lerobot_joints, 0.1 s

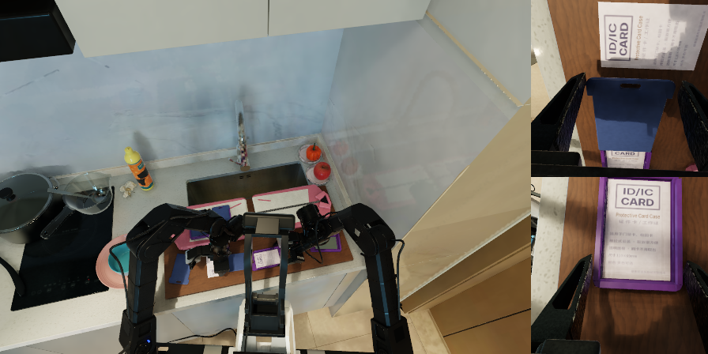R joints 29 116 -67 6 36 -74, 298 -43 31, -18 73 -66, 97 24 1, 66. L joints -44 105 -68 40 20 -145, 250 150 58, -3 8 -100, 98 21 -1, 67. Camera -104 2 1071, 57 1 -82, 4 -100 1
{"right_j1.pos": 29.2, "right_j2.pos": 115.5, "right_j3.pos": -66.9, "right_j4.pos": 6.4, "right_j5.pos": 35.8, "right_j6.pos": -74.4, "right_grip.pos": 72, "left_j1.pos": -43.9, "left_j2.pos": 104.5, "left_j3.pos": -68.3, "left_j4.pos": 40.3, "left_j5.pos": 20.1, "left_j6.pos": -144.9, "left_grip.pos": 72}

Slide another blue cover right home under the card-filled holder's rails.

{"right_j1.pos": 29.2, "right_j2.pos": 115.5, "right_j3.pos": -66.9, "right_j4.pos": 6.4, "right_j5.pos": 35.8, "right_j6.pos": -74.4, "right_grip.pos": 56, "left_j1.pos": -44.3, "left_j2.pos": 106.0, "left_j3.pos": -70.1, "left_j4.pos": 41.1, "left_j5.pos": 20.6, "left_j6.pos": -146.2, "left_grip.pos": 54}
